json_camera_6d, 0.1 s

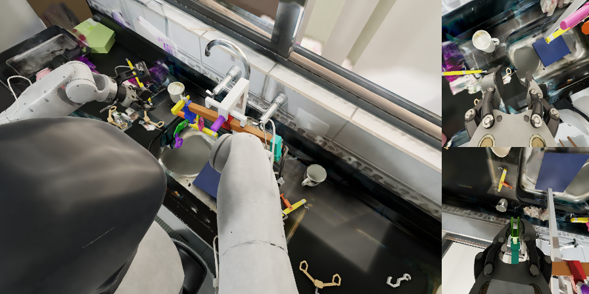R 108 92 674, 29 28 91, -83 -40 39, 17. L -258 -160 896, 58 9 81, 44 80 -41, 42. Camera 931, 0 -45 -89
{"right": {"position": [0.108, 0.092, 0.674], "rotation": [-0.472, 0.874, -0.120, -0.831, -0.395, 0.391], "gripper": 0.017}, "left": {"position": [-0.258, -0.160, 0.896], "rotation": [0.686, -0.595, -0.419, 0.444, 0.798, -0.407], "gripper": 0.042}}

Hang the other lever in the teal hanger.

{"right": {"position": [0.112, 0.088, 0.676], "rotation": [-0.471, 0.874, -0.120, -0.831, -0.395, 0.391], "gripper": 0.000}, "left": {"position": [-0.258, -0.160, 0.896], "rotation": [0.686, -0.595, -0.419, 0.444, 0.798, -0.407], "gripper": 0.042}}
